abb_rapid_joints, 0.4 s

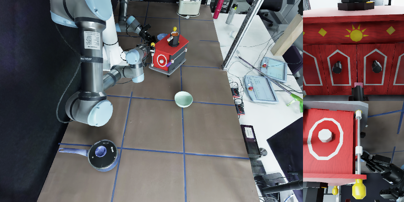R joints 26 -89 115 -6 98 194, 328 -146 294, 26 88 -39, -96 28 0, 39. L joints -5 -110 -97 -156 -46 -32, 363 68 134, 74 -49 -46, -57 -82 -4, 17. Camera 404 -1125 1024, -3 57 -82, 100 7 1
T_ROB_R: MoveAbsJ [25.8,-89.0,115.0,-6.5,98.5,194.5], vmax, fine, tool0;
T_ROB_R: g_MoveTo 39.3;
T_ROB_L: MoveAbsJ [-4.8,-110.2,-96.8,-156.2,-45.5,-31.6], vmax, fine, tool0;
T_ROB_L: g_MoveTo 17.2;

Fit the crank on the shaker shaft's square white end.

T_ROB_R: g_MoveTo 39.1;
T_ROB_L: MoveAbsJ [-5.3,-110.8,-96.2,-156.0,-46.0,-31.7], vmax, fine, tool0;
T_ROB_L: g_MoveTo 0.0;
